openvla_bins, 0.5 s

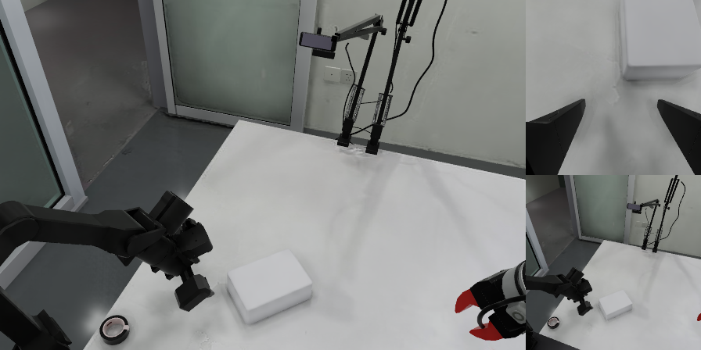R -127 211 904, 48 50 73, 42 60 -68, 86. Camera 809, 3 -76 -65

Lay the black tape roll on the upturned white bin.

124 122 122 123 119 139 255
